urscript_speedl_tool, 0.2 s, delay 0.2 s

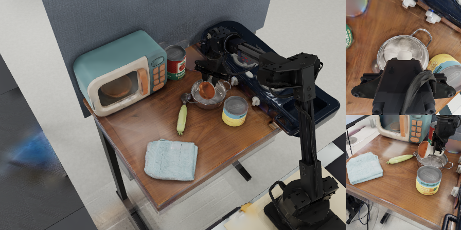R 103 724 641, 2 100 -2, 89 -2 -46, 17. Camera 790, 0 81 59, 100 0 0

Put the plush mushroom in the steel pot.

speedl(in_tool([-0.003, 0.000, 0.000, 0.00, 0.00, 0.00]), a=5)
rq_move(211)
